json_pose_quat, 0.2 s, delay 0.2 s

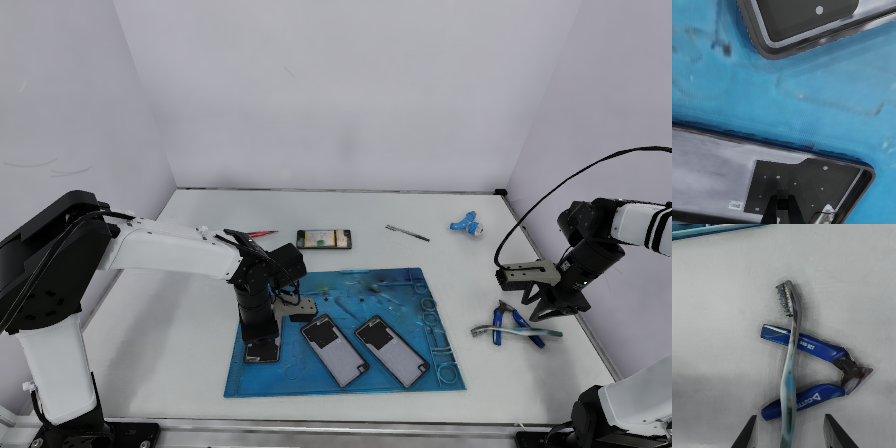R 232 -388 96, -1 28 -96, 100 -3 -2, 39. L 197 158 20, -2 2 -100, -95 -32 1, 7. Camera -168 5 656, 76 1 -65, 2 -100 1
{"right": {"position": [0.232, -0.388, 0.096], "rotation": [0.103, -0.710, -0.690, -0.095], "gripper": 0.039}, "left": {"position": [0.197, 0.158, 0.020], "rotation": [0.002, -0.812, 0.584, 0.012], "gripper": 0.007}}

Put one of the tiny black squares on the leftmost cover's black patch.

{"right": {"gripper": 0.040}, "left": {"position": [0.193, 0.155, 0.020], "rotation": [0.001, -0.809, 0.587, 0.008], "gripper": 0.004}}
